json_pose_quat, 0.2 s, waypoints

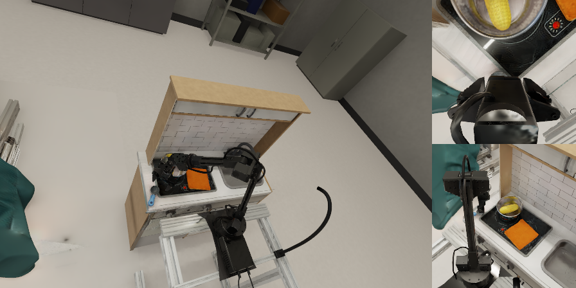R 218 208 123, 2 -1 -100, -69 -73 0, 56. Camera -204 498 916, 52 -52 -68, -31 -86 41
{"arm": {"position": [0.218, 0.208, 0.123], "rotation": [0.003, 0.929, -0.370, 0.011], "gripper": 0.056}}

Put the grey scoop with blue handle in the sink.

{"arm": {"position": [0.217, 0.218, 0.120], "rotation": [0.001, 0.922, -0.386, 0.007]}}
